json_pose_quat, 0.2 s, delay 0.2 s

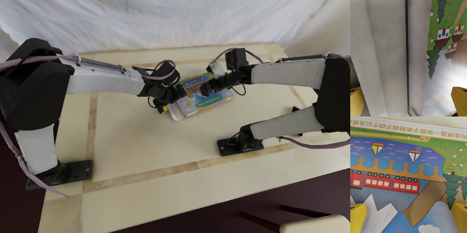R 305 -292 53, 49 21 -85, 41 -91 1, 94. L 240 -100 37, 15 -51 -85, 23 -81 53, 93. Camera -86 0 567, 42 -15 -89, -17 -98 8
{"right": {"position": [0.305, -0.292, 0.053], "rotation": [0.051, -0.939, -0.203, -0.272], "gripper": 0.094}, "left": {"position": [0.240, -0.100, 0.037], "rotation": [0.275, 0.951, 0.132, 0.039], "gripper": 0.093}}

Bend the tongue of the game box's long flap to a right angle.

{"right": {"position": [0.293, -0.291, 0.042], "rotation": [0.052, -0.945, -0.208, -0.249]}, "left": {"position": [0.239, -0.108, 0.050], "rotation": [0.272, 0.953, 0.128, 0.038], "gripper": 0.094}}
